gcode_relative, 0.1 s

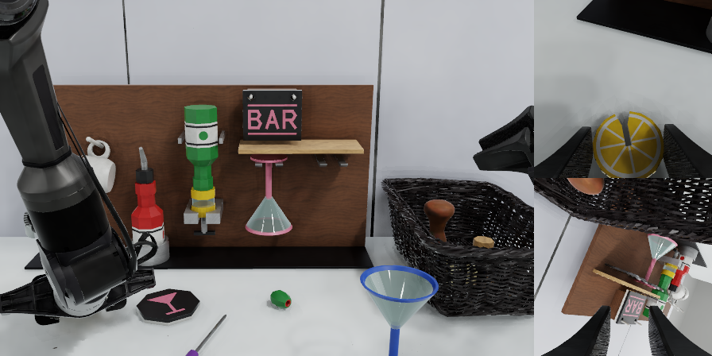R 451 -250 200, 61 68 -41, -79 49 -37, 27. L 428 251 23, 76 32 -56, 39 -92 -1, 47. Camera -185 29 355, 96 -2 -28, -2 -100 0

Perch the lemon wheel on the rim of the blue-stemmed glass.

T1 G91 G1 X0.0 Y0.0 Z0.0 A0.0 B0.0 C0.0 S27.5
T2 G91 G1 X-0.7 Y-9.9 Z6.7 A-3.9 B1.1 C-0.5 S45.4
